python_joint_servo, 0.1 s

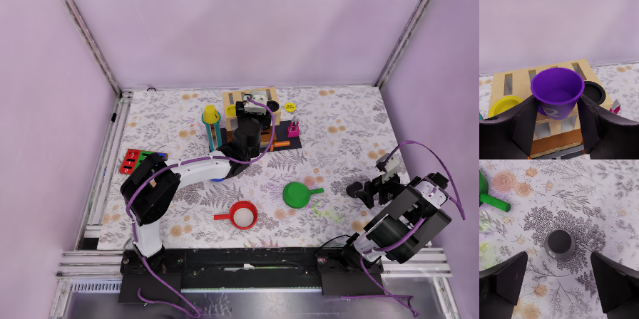R joints -51 78 37 -43 -58 -82, 228 -391 83, 70 47 -53, 56 -83 1, 80. L joints -50 107 70 38 -43 1, 428 -21 260, 99 -12 2, -12 -99 0, 46. Camera -180 15 967, 50 2 -86, 0 -100 -2
right.servo_j([-0.894, 1.359, 0.650, -0.746, -1.008, -1.436])
right.gripper.move(0.080)
left.servo_j([-0.877, 1.862, 1.214, 0.671, -0.751, 0.023])
left.gripper.move(0.046)

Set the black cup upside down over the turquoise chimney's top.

right.gripper.move(0.079)
left.servo_j([-0.913, 2.039, 1.320, 0.984, -1.029, 0.218])
left.gripper.move(0.036)
